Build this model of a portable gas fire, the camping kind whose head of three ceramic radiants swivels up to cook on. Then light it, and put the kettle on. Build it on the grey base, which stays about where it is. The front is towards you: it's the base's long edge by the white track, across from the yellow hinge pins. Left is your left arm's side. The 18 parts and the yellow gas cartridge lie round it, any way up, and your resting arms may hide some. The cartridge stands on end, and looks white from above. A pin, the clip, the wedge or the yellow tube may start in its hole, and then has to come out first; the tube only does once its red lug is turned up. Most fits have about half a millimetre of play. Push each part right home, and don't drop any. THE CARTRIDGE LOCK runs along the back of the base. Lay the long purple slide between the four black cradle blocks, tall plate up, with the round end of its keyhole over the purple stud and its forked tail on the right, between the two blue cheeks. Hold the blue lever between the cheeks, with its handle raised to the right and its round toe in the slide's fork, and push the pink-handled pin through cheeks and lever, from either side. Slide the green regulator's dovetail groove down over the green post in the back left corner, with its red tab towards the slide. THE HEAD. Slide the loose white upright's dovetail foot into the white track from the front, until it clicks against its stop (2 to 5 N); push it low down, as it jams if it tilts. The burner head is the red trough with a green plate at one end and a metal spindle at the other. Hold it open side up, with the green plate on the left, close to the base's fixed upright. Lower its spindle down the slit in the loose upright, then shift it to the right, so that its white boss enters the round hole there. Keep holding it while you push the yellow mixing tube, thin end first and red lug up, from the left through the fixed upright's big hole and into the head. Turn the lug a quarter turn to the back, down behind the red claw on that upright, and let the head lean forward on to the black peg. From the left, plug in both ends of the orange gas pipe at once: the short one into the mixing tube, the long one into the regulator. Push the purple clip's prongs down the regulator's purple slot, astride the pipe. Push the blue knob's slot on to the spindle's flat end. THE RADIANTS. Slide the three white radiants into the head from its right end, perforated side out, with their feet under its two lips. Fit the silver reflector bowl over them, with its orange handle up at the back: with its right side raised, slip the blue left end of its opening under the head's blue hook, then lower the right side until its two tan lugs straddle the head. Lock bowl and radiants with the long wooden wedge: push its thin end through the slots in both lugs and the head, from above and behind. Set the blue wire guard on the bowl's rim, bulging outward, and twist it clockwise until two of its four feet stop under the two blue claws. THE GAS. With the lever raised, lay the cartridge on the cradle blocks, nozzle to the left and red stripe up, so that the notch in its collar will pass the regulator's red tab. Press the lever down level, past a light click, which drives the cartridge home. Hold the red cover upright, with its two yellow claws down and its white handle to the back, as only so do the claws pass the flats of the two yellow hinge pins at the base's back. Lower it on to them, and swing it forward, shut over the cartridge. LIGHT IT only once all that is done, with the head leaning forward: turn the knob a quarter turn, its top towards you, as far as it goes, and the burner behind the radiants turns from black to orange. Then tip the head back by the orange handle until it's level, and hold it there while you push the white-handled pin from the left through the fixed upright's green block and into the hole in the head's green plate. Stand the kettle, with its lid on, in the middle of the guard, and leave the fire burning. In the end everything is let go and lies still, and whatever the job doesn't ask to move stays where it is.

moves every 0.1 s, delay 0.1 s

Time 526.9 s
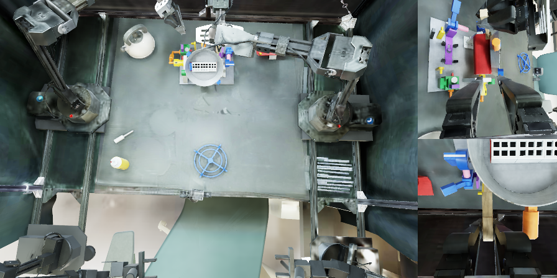C580 R509716381499585553400499500011 L480708381558566452504439421020

R500507494
R500507494
R500505495
R500505495
R500506495
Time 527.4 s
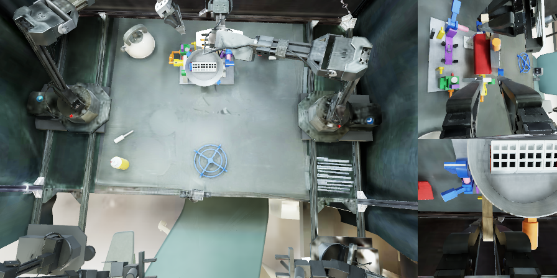C580 R509718379499585553400499500011 L480708381558566452504439421020

R500505496
R500503498
R500502499
R500502499
R500502499
R500502499
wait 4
R500501499499500499516
R500500499499500499516
